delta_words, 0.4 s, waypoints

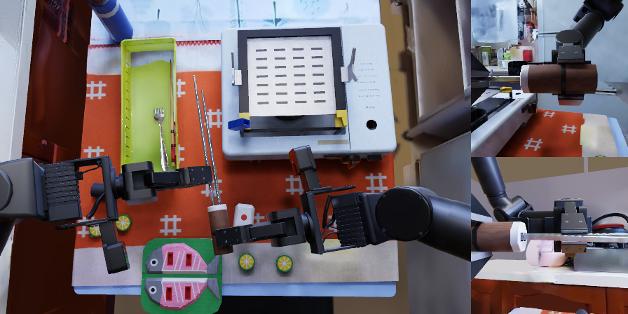R -30 643 -8, -98 -9 -15, -9 100 -2, 30. L -69 639 90, 96 21 16, -20 98 -3, 5. Camera 843, -2 98 19, 100 2 0

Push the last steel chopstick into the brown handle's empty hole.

R away 1 tipaway 0 close 30 L right 2 near 7 tipnear 1 close 5
